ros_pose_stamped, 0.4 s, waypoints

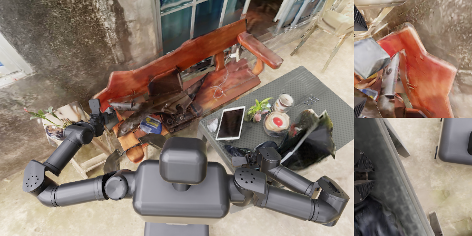R 201 -388 15, 1 0 -100, 99 15 1, 13. L 468 456 156, 75 12 -65, 15 -99 -1, 94. Camera -151 22 1223, 49 0 -87, 3 -100 1
right_pose: {position: {x: 0.2007, y: -0.3881, z: 0.0155}, orientation: {x: 0.650, y: 0.760, z: 0.004, w: 0.003}}
right_gripper: {position: 0.0131}
left_pose: {position: {x: 0.4684, y: 0.4563, z: 0.1557}, orientation: {x: -0.907, y: -0.067, z: -0.414, w: 0.037}}
left_gripper: {position: 0.0944}

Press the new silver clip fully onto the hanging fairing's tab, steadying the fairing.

right_pose: {position: {x: 0.1859, y: -0.3738, z: 0.0180}, orientation: {x: 0.649, y: 0.761, z: 0.003, w: -0.001}}
right_gripper: {position: 0.0000}
left_pose: {position: {x: 0.4687, y: 0.4558, z: 0.1556}, orientation: {x: -0.908, y: -0.068, z: -0.412, w: 0.038}}
